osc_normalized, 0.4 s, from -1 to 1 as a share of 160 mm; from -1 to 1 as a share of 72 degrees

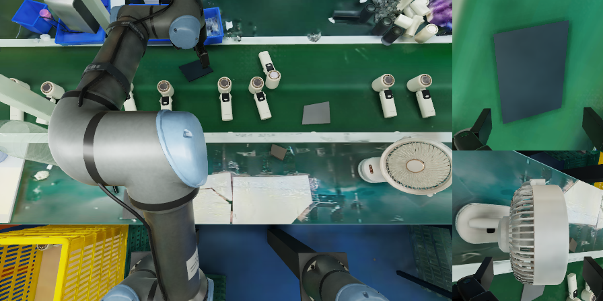R 368 -576 252, -13 59 -80, -17 78 60, 88. L 806 147 47, -1 0 -100, 91 41 0, 88. Camera 263 38 739, 23 1 -97, 0 -100 -1

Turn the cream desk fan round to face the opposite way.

[-0.032, 0.131, -0.177, 0.003, 0.000, 0.003, -1.00, 0.000, 0.000, 0.000, 0.000, 0.000, 0.000, -1.00]
